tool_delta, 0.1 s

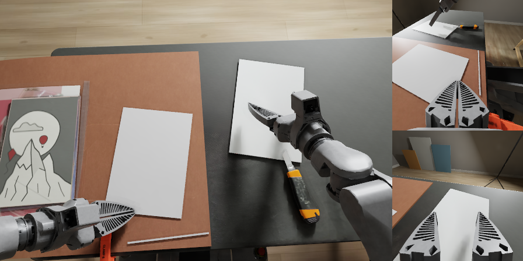R 226 743 331, -18 66 73, 97 -2 25, 119. L -155 760 31, 61 77 18, 28 0 -96, 1. Base. Camera 785, 2 95 31, 100 -2 0

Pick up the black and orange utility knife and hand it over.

R495502477501499500499 L507498492500500501514
